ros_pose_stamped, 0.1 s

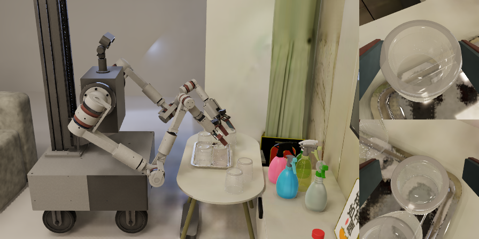R 639 -154 122, 60 24 -76, 38 -93 0, 76. L 694 -26 119, 58 -36 -73, -55 -83 -3, 66. Base. Camera 438 -1884 867, 0 94 -34, 100 0 0
right_pose: {position: {x: 0.6386, y: -0.1536, z: 0.1222}, orientation: {x: -0.921, y: -0.180, z: -0.339, w: 0.066}}
right_gripper: {position: 0.0765}
left_pose: {position: {x: 0.6943, y: -0.0255, z: 0.1190}, orientation: {x: 0.888, y: -0.272, z: 0.358, w: 0.094}}
left_gripper: {position: 0.0664}
base: {forward: 0.0000, left: 0.0000, turn_left: 0.000}

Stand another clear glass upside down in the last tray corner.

right_pose: {position: {x: 0.6386, y: -0.1538, z: 0.1219}, orientation: {x: -0.921, y: -0.180, z: -0.338, w: 0.066}}
right_gripper: {position: 0.0780}
left_pose: {position: {x: 0.6699, y: 0.0000, z: 0.1223}, orientation: {x: 0.895, y: -0.239, z: 0.365, w: 0.092}}
left_gripper: {position: 0.0254}
